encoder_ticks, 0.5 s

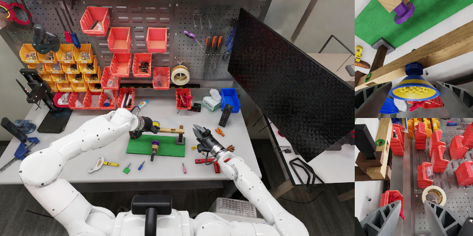R joints 28 4 -41 -120 -9 -11 -11, 511 -186 221, 78 62 0, 2 -3 100, 31. L joints -57 -55 49 -100 47 -36 -2, 534 42 205, 50 -40 -77, 63 78 0, 58. Camera -81 -61 1046, 62 -2 -78, 0 -100 3
2368,2090,1584,686,1943,1922,1926,31,1405,1421,2608,906,2588,1638,2030,58

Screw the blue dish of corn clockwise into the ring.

2368,2090,1584,686,1943,1922,1926,31,1489,1420,2605,1081,2945,1683,2476,55
